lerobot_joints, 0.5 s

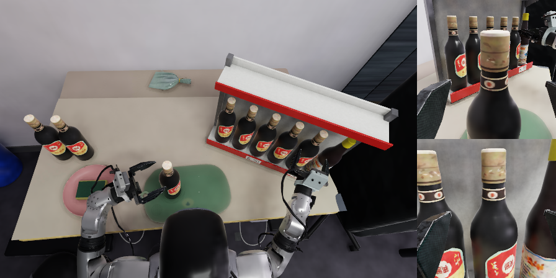R joints -12 -27 -44 -25 30 32 -1, 300 -387 221, 89 -42 19, -43 -90 -1, 81. L joints -10 42 20 -27 -54 27 -57, 250 101 214, 39 -91 14, -92 -39 0, 81. Camera 12 15 855, 49 -10 -87, -5 -100 8
{"right_j1.pos": -11.6, "right_j2.pos": -27.1, "right_j3.pos": -43.9, "right_j4.pos": -24.8, "right_j5.pos": 29.7, "right_j6.pos": 31.9, "right_j7.pos": -1.4, "right_grip.pos": 99, "left_j1.pos": -9.8, "left_j2.pos": 42.0, "left_j3.pos": 20.4, "left_j4.pos": -26.7, "left_j5.pos": -53.6, "left_j6.pos": 27.1, "left_j7.pos": -56.8, "left_grip.pos": 99}

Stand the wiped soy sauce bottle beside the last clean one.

{"right_j1.pos": -11.6, "right_j2.pos": -27.1, "right_j3.pos": -43.9, "right_j4.pos": -24.8, "right_j5.pos": 29.7, "right_j6.pos": 31.9, "right_j7.pos": -1.4, "right_grip.pos": 100, "left_j1.pos": -16.4, "left_j2.pos": 39.1, "left_j3.pos": 11.7, "left_j4.pos": -29.2, "left_j5.pos": -50.8, "left_j6.pos": 29.9, "left_j7.pos": -47.4, "left_grip.pos": 100}
